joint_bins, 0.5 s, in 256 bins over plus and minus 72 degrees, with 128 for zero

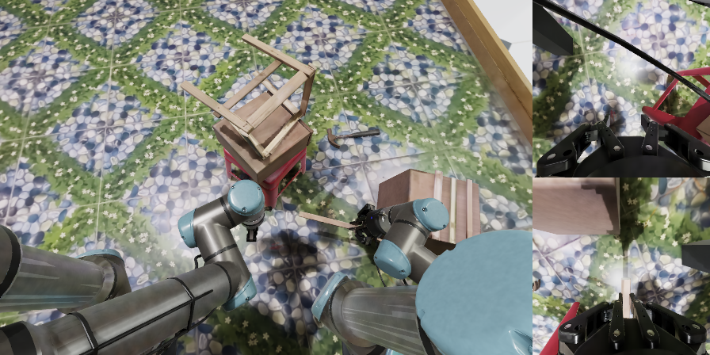R joints 52 -84 155 -155 -77 -116, 313 -310 215, 6 25 -97, -97 23 0, 16. L joints 29 -79 136 -147 -90 29, 310 30 252, 0 1 -100, 100 0 0, 67. Camera 165 -26 1056, 36 2 -93, 3 -100 -1

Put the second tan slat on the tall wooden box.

114 110 131 131 129 174 0 131 123 129 132 128 131 254
